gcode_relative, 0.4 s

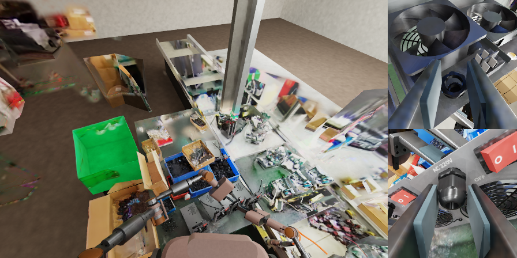R 409 -211 151, 56 71 -41, 45 -69 -57, 23. L 459 -174 152, -20 -71 -67, 48 -67 57, 20. Camera -60 61 1315, 70 3 -71, 5 -100 0

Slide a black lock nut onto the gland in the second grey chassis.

T1 G91 G1 X2.7 Y1.6 Z-0.6 A0.0 B0.0 C0.0 S12.3
T2 G91 G1 X0.0 Y0.0 Z0.0 A0.0 B0.0 C0.0 S16.0
